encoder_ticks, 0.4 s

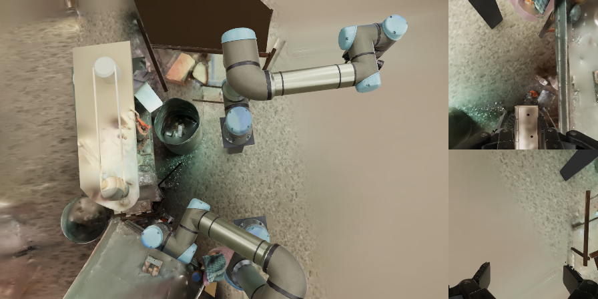R joints -91 -89 87 -88 -90 -55, -499 -388 831, 0 0 -100, 82 -58 0, 88. L joints 57 -102 128 -119 -91 7, 382 168 630, 2 -2 -100, 64 77 0, 28. Camera 112 84 2060, -2 -16 -99, -99 13 0
1014,1030,3036,1043,1022,1427,88,2696,893,3510,695,1016,2129,28

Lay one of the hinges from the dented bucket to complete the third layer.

1014,1030,3036,1043,1022,1427,88,2913,1013,3495,569,1006,2261,0
